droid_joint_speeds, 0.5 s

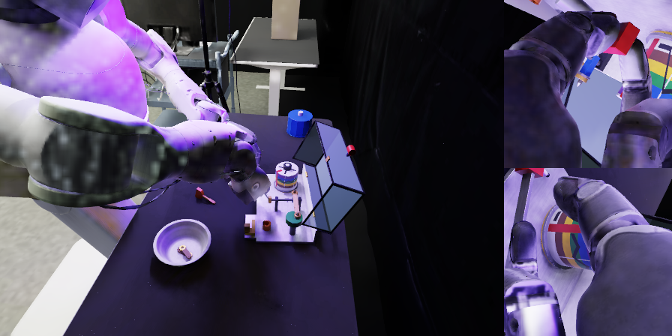R joints 96 -18 -30 85 8 -25 -33, 434 80 98, -21 80 -56, -37 46 81, 24, tips -48 -75 194, -45 -110 198, -27 -77 97, -7 -80 92, 12 -87 82. L joints 18 -56 39 105 -101 -22 -21, 410 161 55, 28 -61 -75, 91 42 0, 6, tips -42 84 185, -41 103 190, -27 81 97, -7 82 90, 12 88 79. Camera 516 -567 653, -10 77 -63, 99 13 0

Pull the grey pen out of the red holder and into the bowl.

[-0.23, 0.05, 0.00, -0.11, 0.49, -0.06, 0.17, 0.72, 0.000, 0.000, 0.000, 0.000, 0.000, 0.000, 0.000, 0.000, 0.000, 0.000, 0.000, 0.000, 0.000, 0.000, 0.000, 0.00, 0.00, 0.00, 0.00, 0.00, 0.00, 0.00, 1.00, 0.000, 0.000, 0.000, 0.000, 0.000, 0.000, 0.000, 0.000, 0.000, 0.000, 0.000, 0.000, 0.000, 0.000, 0.000]
